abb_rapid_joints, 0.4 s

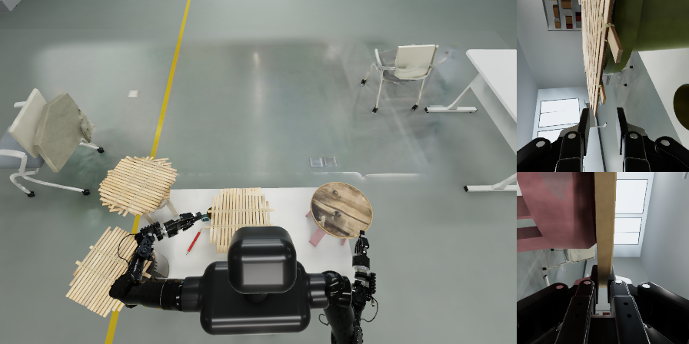R joints -30 -7 113 76 -65 18 33, 278 -515 250, 97 -26 0, 0 0 100, 11. L joints -11 43 -61 -64 65 -52 -36, 373 263 268, 51 -84 -19, -10 16 -98, 28. Camera -95 5 1431, 52 -3 -85, -2 -100 2
T_ROB_R: MoveAbsJ [-29.9,-6.7,112.7,76.3,-65.2,18.4,33.2], vmax, fine, tool0;
T_ROB_R: g_MoveTo 10.7;
T_ROB_L: MoveAbsJ [-11.0,43.4,-61.5,-63.9,65.0,-52.5,-35.7], vmax, fine, tool0;
T_ROB_L: g_MoveTo 27.8;

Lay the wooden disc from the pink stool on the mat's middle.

T_ROB_R: MoveAbsJ [-33.2,-6.9,114.7,84.1,-62.3,17.8,27.7], vmax, fine, tool0;
T_ROB_R: g_MoveTo 0.0;
T_ROB_L: g_MoveTo 28.4;
